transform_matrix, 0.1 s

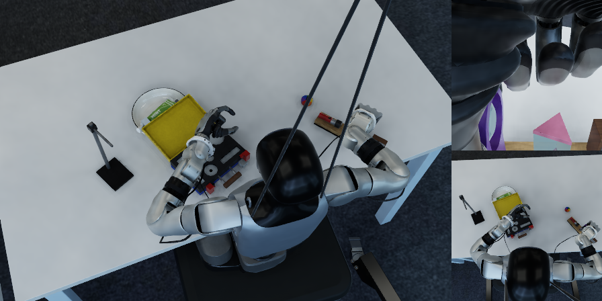R 263 -347 73, 37 33 -87, 65 -76 -1, 43, tips -38 67 132, -37 123 131, -32 75 77, -47 78 73, -57 80 60. L 315 5 156, -3 -97 -26, 98 -8 16, 34, tips 12 73 133, 10 121 131, 14 82 77, 29 84 75, 42 84 66. Camera -418 243 1305, 49 -14 -86, -28 -96 0
right matrix: 0.661 0.654 0.368 0.263 0.564 -0.756 0.333 -0.347 0.496 -0.013 -0.868 0.073; gripper: 0.043; thumb: -0.038 0.067 0.132; index: -0.037 0.123 0.131; middle: -0.032 0.075 0.077; ring: -0.047 0.078 0.073; little: -0.057 0.080 0.060
left matrix: 0.178 0.983 -0.035 0.315 0.250 -0.079 -0.965 0.005 -0.952 0.163 -0.260 0.156; gripper: 0.034; thumb: 0.012 0.073 0.133; index: 0.010 0.121 0.131; middle: 0.014 0.082 0.077; ring: 0.029 0.084 0.075; little: 0.042 0.084 0.066

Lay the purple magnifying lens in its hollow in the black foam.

right matrix: 0.649 0.663 0.374 0.263 0.567 -0.749 0.343 -0.343 0.507 -0.011 -0.862 0.096; gripper: 0.000
left matrix: 0.175 0.984 -0.034 0.316 0.260 -0.079 -0.962 0.000 -0.950 0.160 -0.270 0.152; gripper: 0.033; thumb: 0.012 0.072 0.133
